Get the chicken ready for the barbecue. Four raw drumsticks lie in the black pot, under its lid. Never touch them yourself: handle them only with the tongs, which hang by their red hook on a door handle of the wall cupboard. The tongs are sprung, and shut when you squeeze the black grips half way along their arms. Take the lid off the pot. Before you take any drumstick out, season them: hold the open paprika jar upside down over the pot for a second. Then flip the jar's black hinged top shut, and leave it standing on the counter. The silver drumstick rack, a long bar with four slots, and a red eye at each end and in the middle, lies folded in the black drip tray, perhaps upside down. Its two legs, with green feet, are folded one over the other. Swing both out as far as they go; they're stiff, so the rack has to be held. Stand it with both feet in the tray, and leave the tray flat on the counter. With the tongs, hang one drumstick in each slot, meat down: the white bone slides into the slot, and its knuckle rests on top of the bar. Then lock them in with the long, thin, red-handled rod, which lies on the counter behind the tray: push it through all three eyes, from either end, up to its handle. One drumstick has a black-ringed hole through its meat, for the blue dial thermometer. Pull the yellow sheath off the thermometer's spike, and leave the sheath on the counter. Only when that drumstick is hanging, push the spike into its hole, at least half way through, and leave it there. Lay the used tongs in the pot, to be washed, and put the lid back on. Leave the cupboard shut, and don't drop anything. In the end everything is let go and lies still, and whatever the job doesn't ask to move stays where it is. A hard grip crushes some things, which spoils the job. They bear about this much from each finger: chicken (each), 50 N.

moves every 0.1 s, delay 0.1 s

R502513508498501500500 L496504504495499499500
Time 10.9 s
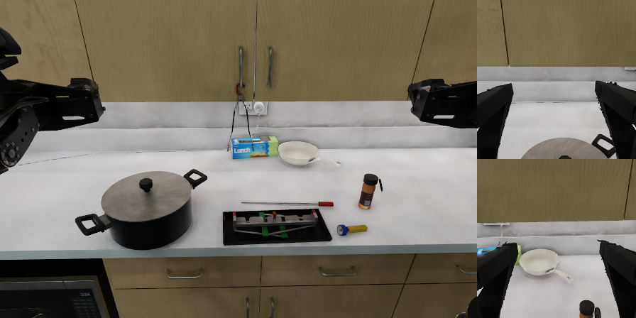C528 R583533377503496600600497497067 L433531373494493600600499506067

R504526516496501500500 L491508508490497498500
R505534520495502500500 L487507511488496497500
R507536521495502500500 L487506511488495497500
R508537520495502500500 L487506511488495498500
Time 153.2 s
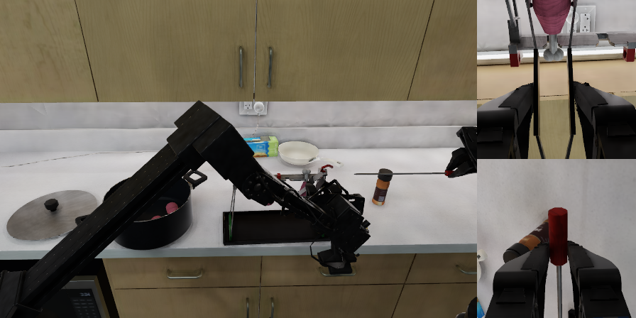C528 R643603422493588548505548413014 L548599406495516599400499495030

hold
L500505497
L500509495
L501508495
L500505496
L501504496499500500514
L500503497499500500506
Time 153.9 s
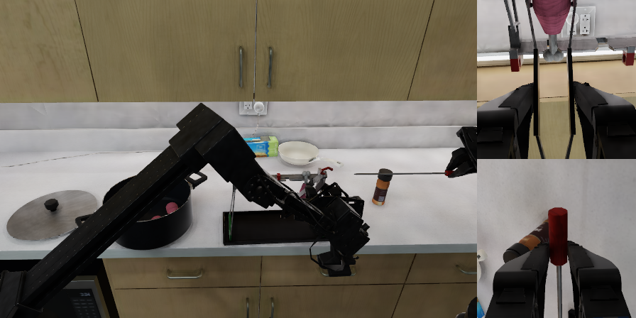C528 R643603422493588548505548413014 L548600405495516599400499495031

L500502497
L501502497500500500495
L501502497
L501502497
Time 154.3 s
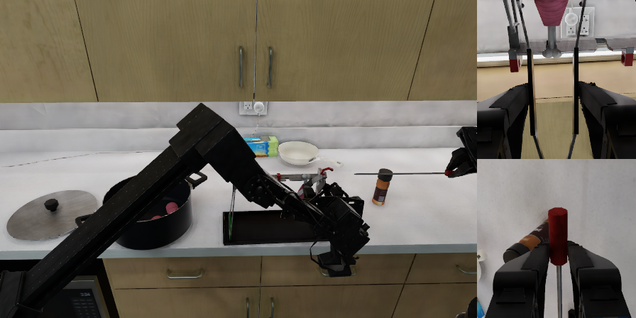C528 R643603422493588548505548413014 L548600405495516599400499495038

L501502498
L500501499500500500507
hold
L500501488
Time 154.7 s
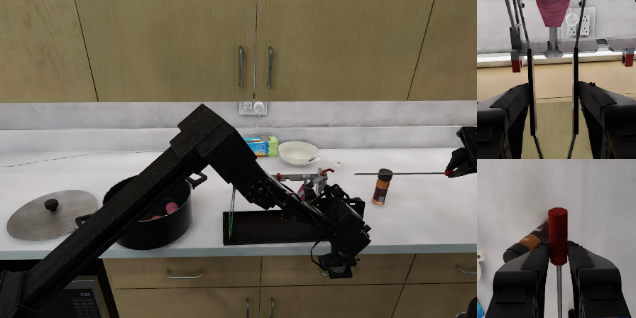C528 R643603422493588548505548413014 L548600405495516599400499495038

L500501475
L492500466498499498490
L484497464496498495490
L485491478498498495493
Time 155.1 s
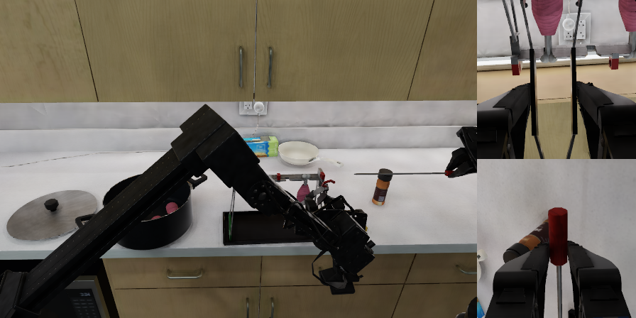C528 R643603422493588548505548413014 L546603396494518598400499494033

L476491491497496493500
L466494499495494491500
L458495502494492490500
L468495504496494493507
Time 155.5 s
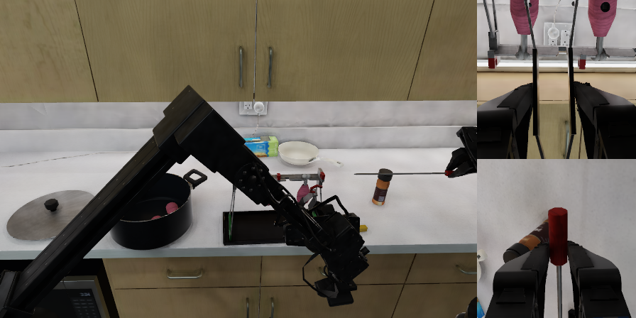C528 R643603422493588548505548413014 L538603390492523597401507490031

L466495504496492493500
L462496502496491491500
L458495502495490489500
L455495503496488489500
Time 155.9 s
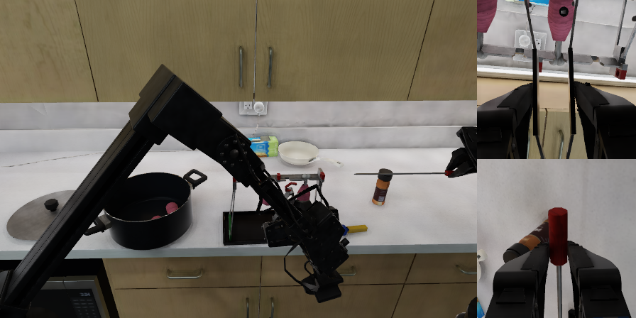C528 R643603422493588548505548413014 L526603390485529595403516480031

L454494503496487488500
L461495503497488490500
L461495503498487489500
L458495502499485488500
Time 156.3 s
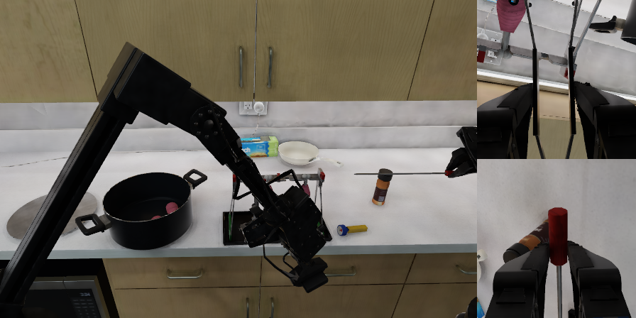C528 R643603422493588548505548413014 L513602390477535591410528466031

L468495502499488491500
L468494503500487490500
L464494502500485488500
L460493504501482487500
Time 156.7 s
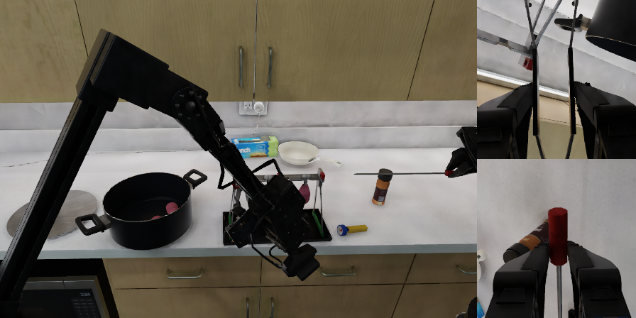C528 R643603422493588548505548413014 L503601390469538587419537455031

L461492505501480487500
L465492506502480487500
L467493505503480487500
L470493506504480487500
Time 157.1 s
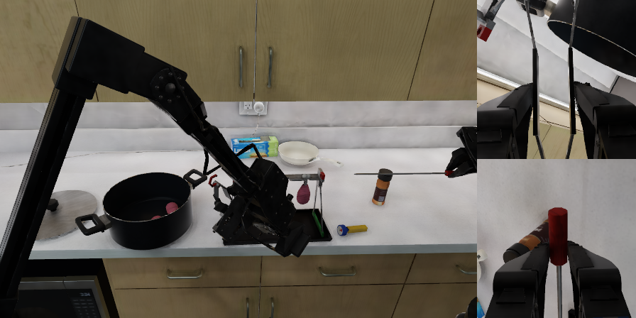C528 R643603422493588548505548413014 L490598391455542579440552438031

L473492507504480487500
L482493506503486491500
L486494506503488491500
L487494506503488491500
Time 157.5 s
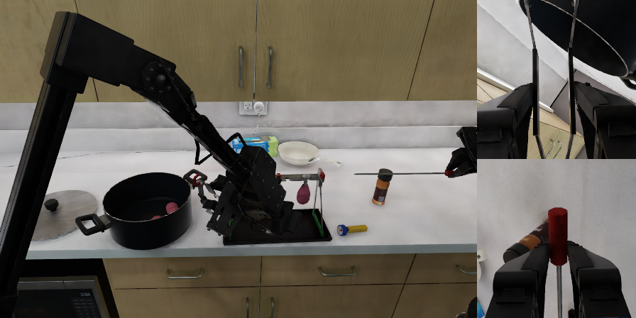C528 R643603422493588548505548413014 L482597392446545571459559431031

L487493507503488491500
L490494506502490494500
L492494505502491494500
L492495505503491494500
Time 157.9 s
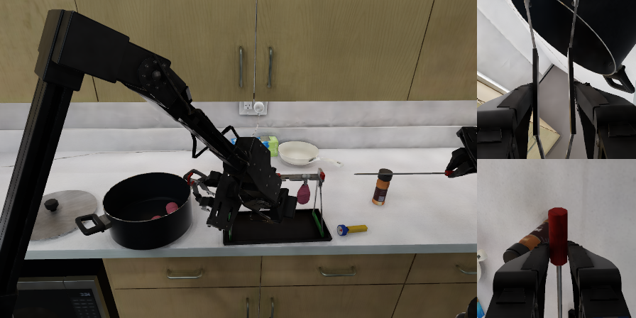C528 R643603422493588548505548413014 L479596393441548565473564428031

L491495506503490493500
L490494507503489493500
L492495506502492494500
L495496505502495496500
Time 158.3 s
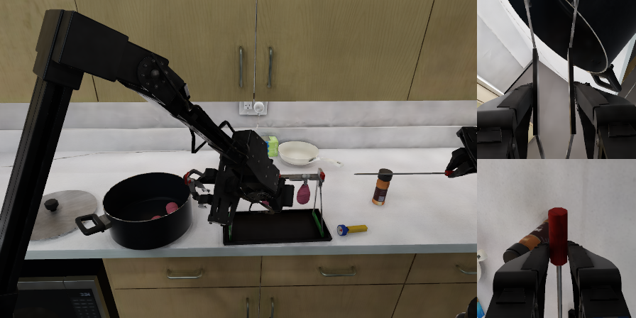C528 R643603422493588548505548413014 L477596394438550561483567428031

L498496503502497497500
L499496503501498498500
L499496503
L499496503
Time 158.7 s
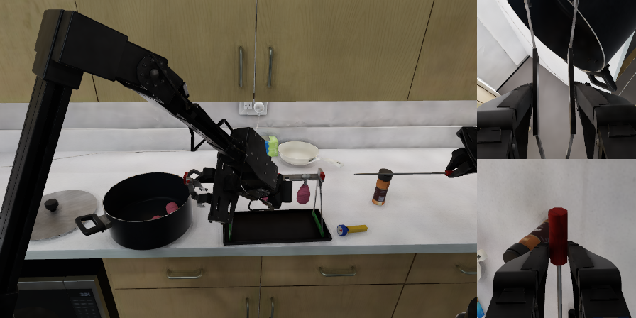C528 R643603422493588548505548413014 L476596394437551559487568427031

L498497503
L499498502
hold
hold
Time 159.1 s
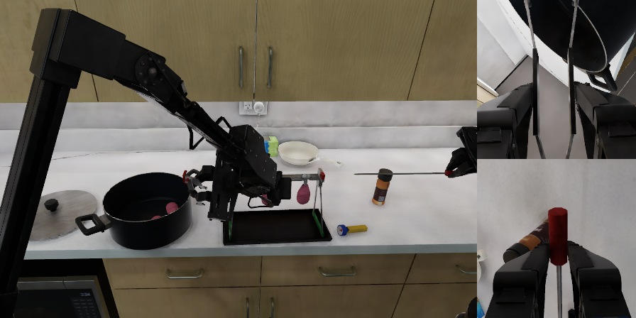C528 R643603422493588548505548413014 L475595395437551558488568428031

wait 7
L495499503502493496500
L490498506503486492500
L486498508504481489500
L486499508503480489500
L487501508503480489500
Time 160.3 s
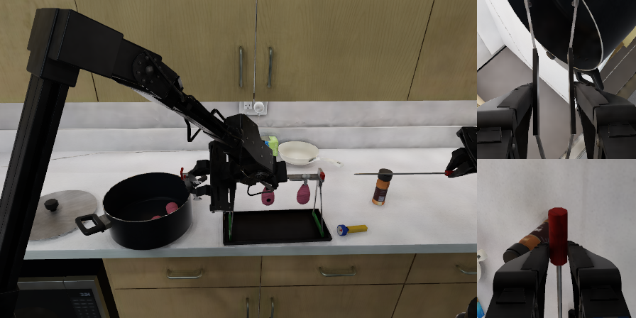C528 R643603422493588548505548413014 L472593397433555550507571430031

L489503508502480488500
L489505508502480488500
L490506508501480489500
L491506509501480489500
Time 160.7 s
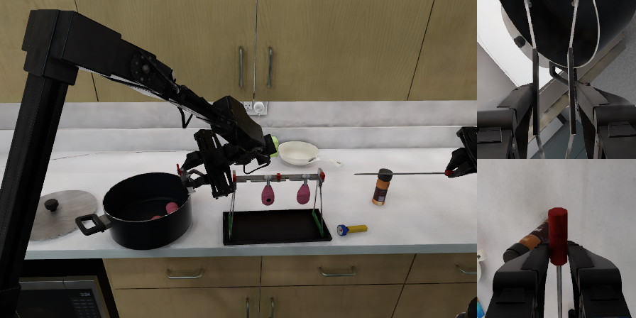C528 R643603422493588548505548413014 L469592400432563538531571437031

L491507510501480488500
L491508511501480488500
L492508511501481487500
L492509511500481487500
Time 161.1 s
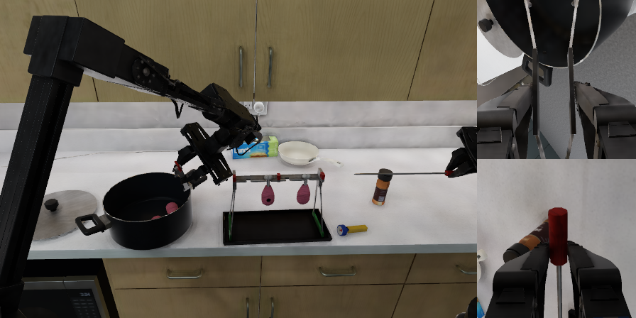C528 R643603422493588548505548413014 L465593404436573522558565451031

L493509511500481487500
L492510512500481486500
L493510512500481486500
L493511512500482486500
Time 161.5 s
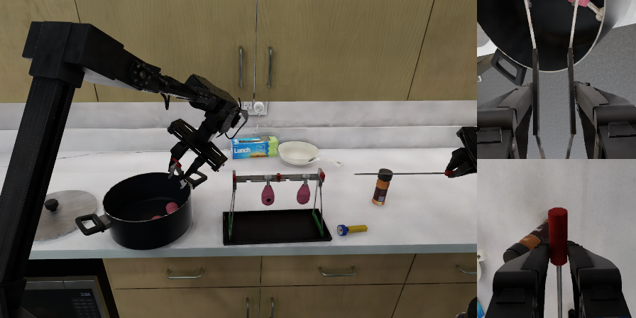C528 R643603422493588548505548413014 L462594408446583509578554467031

L492511512500482486500
L492511512500482485500
L492512512500482485500
L492513513500482485500
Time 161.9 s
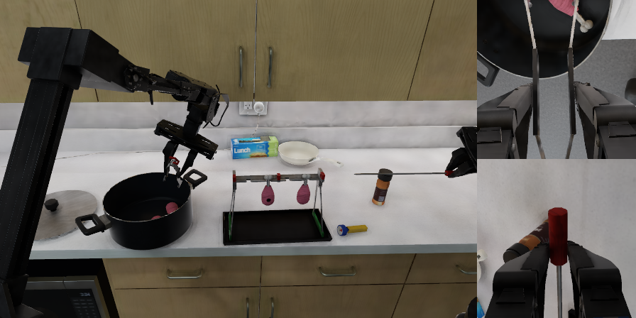C528 R643603422493588548505548413014 L459596411458591500590541484031

L492513512500482485500
L491513511501482485500
L490513511501482485500
L490514510501482485500
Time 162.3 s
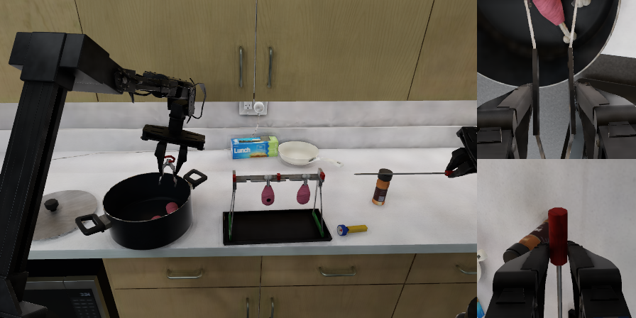C528 R643603422493588548505548413014 L455599416478597494597522508031

L489515509500482485500
L492519510500484487500
L496524510500486489500
L503524509500491493500
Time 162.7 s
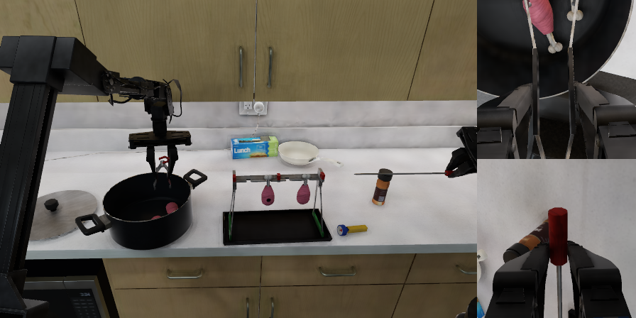C528 R643603422493588548505548413014 L451603419496600493596506529031

L507523507500496496500
L508520505
L507517505
L508514504
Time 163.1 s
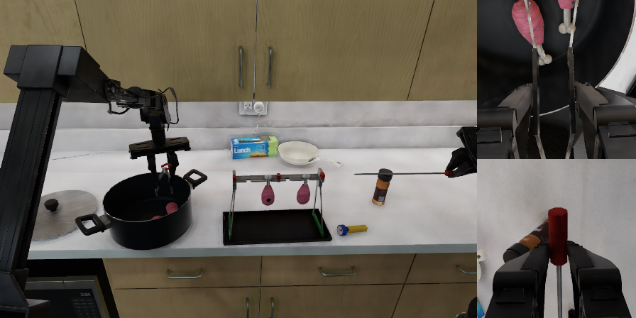C528 R643603422493588548505548413014 L451610421501600493594501535031

L507513503
L508512503
L508513502
L508512502
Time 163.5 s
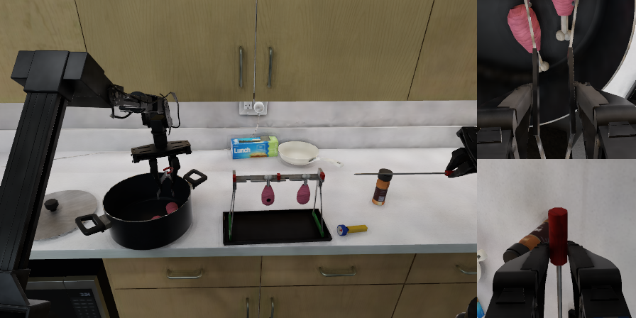C528 R643603422493588548505548413014 L452613422501600493594501535031

L507510502
L506507501
L505505500
L505505500
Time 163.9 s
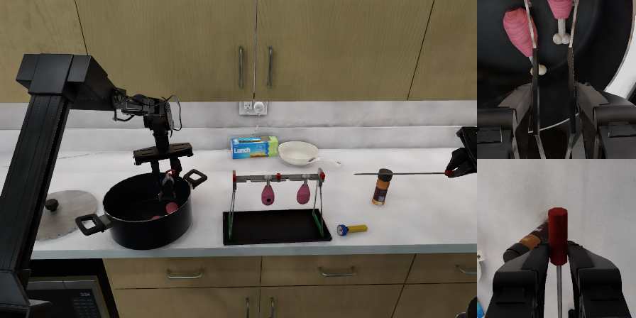C528 R643603422493588548505548413014 L453614423501600493594501535031

L505505500
L505505500
L505503500
L503502500
hold
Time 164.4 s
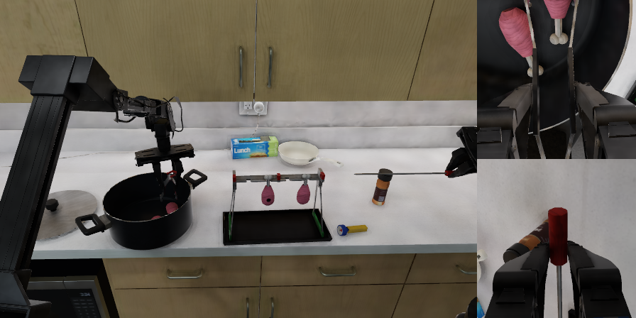C528 R643603422493588548505548413014 L454615423502600493594501535031

hold
hold
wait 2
L501504501500499500514
L502508502
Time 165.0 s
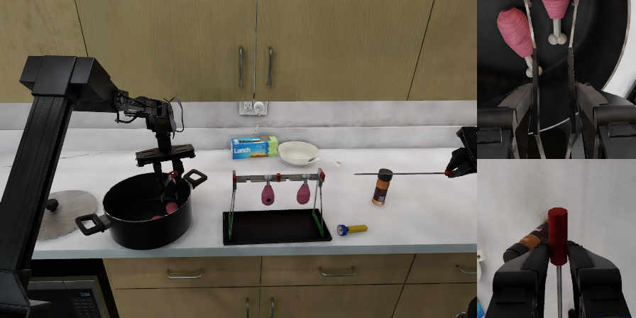C528 R643603422493588548505548413014 L454616423502600493594501535035

L503512503500499500496
L504513503500499500489
L504514501500499500492
L503514500
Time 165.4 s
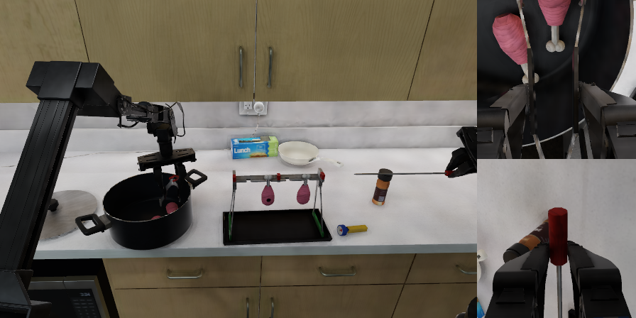C528 R643603422493588548505548413014 L455620424502600493593501537038

L502512499
L501508498
L501508498499500500507
L501509497
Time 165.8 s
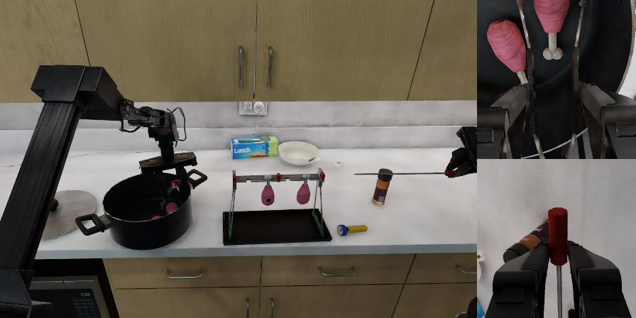C528 R643603422493588548505548413014 L455623424502600493593501537038

L501510498
L501510498
L501508498
L501504498
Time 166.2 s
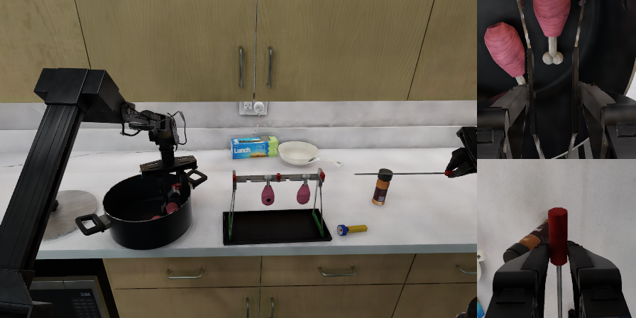C528 R643603422493588548505548413014 L455626425502600493593501537038

L501503497
L501502497
L501502497
L501502497
L501501497
L500501498
L500501498
hold
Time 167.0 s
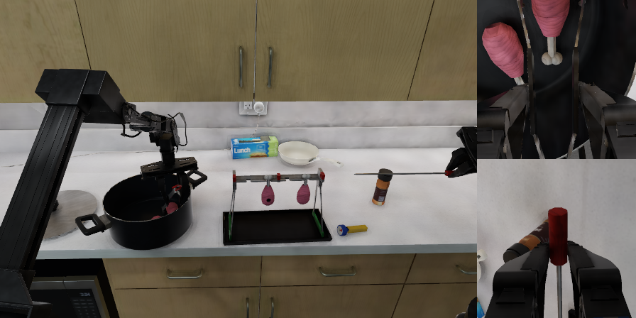C528 R643603422493588548505548413014 L455627424502600493593501537038

hold
hold
hold
L499500500500500500490
hold
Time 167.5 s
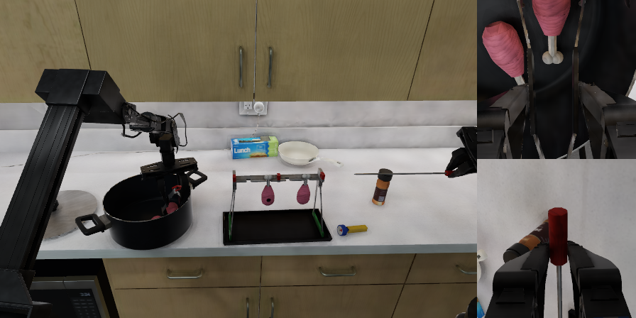C528 R643603422493588548505548413014 L455627424502600493593501537036

L499500500500500500465
L499500500500500500469
L500500501501501500471
L500500500500500500471
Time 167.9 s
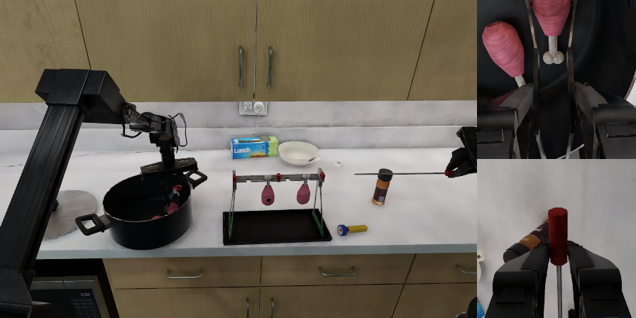C528 R643603422493588548505548413014 L455627424502600493593501537030

L500500500500500500471
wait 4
L497476498
L494452496
L494439495502503502490
L493440495503505504490
L496456491503509509490
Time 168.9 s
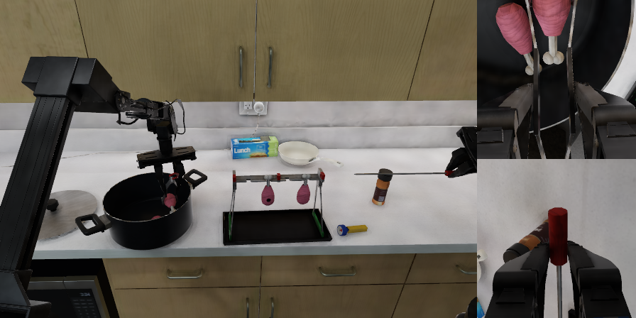C528 R643603422493588548505548413014 L454615422500600491594503535030

L500470488503514513490
L506477487503517515490
L509479486503518515490
L508479487503518515490
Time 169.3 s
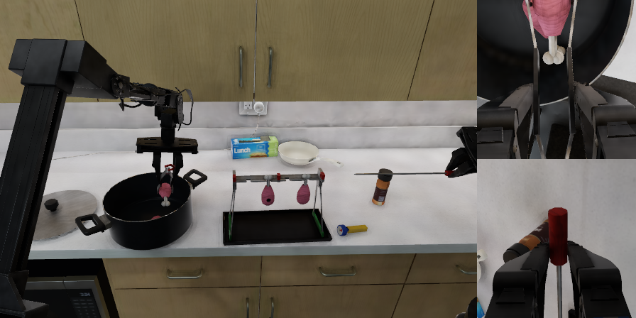C528 R643603422493588548505548413014 L453606418487599494596514522030

L507480488503518515490
L507481488502519515490
L508482487502519514490
L509482487502519513490
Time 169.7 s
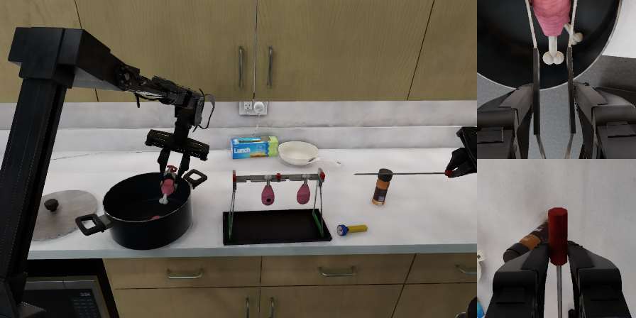C528 R643603422493588548505548413014 L457601412466594500594534498030

L510484487501519513490
L511486487501519513490
L512486487501519513490
L512486487500520513490
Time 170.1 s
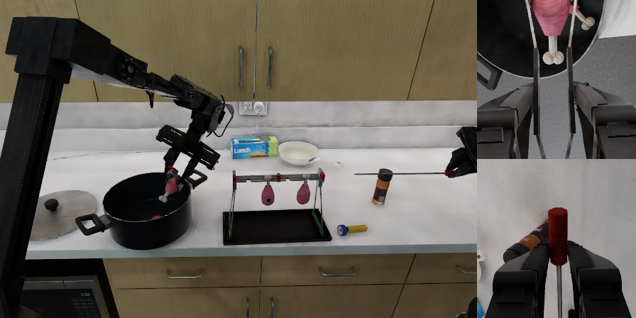C528 R643603422493588548505548413014 L460598407455589507586546479030

L512488488500520513490
L513489488500519513490
L514490488499519512490
L513490488499519512490
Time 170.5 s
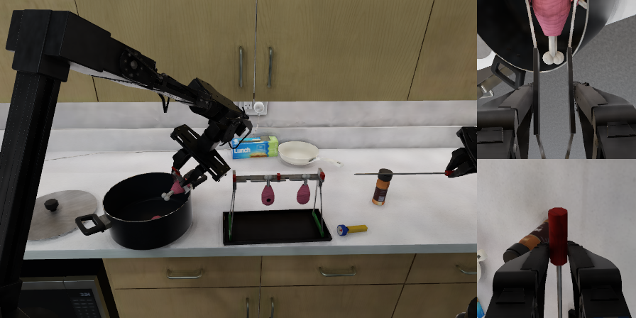C528 R643603422493588548505548413014 L465595402444581519568558455030

L513491488499520512490
L514492489499520513490
L516494489499519513490
L516494489498519512490
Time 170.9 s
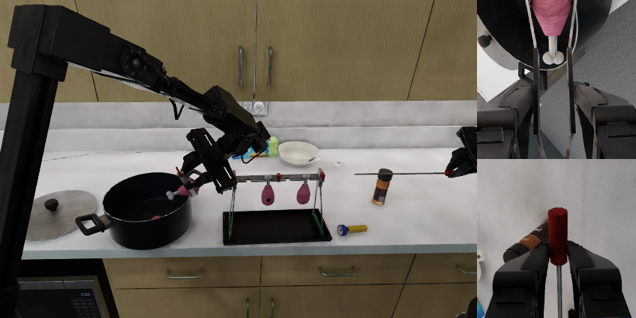C528 R643603422493588548505548413014 L470594398439573530546564439030

L515494490498519512490
L516494490499519512490
L516495491499519513490
L518496491498519513490
